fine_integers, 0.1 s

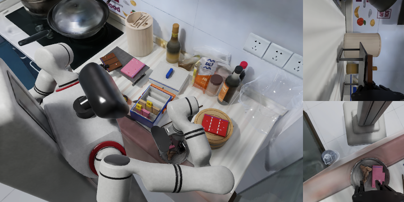R 262 -157 89, 0 0 -100, 8 100 0, 35. L 195 389 87, 100 -3 0, 0 0 100, 12. Camera 9 -397 978, 27 46 -84, 86 -50 0
26241,-15732,8906,1336,31386,-58,3451,19466,38881,8713,12218,11842,11827,1195

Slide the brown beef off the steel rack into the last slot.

26225,-15737,8893,1335,31385,-58,3471,19483,38878,9779,12234,11847,11802,0
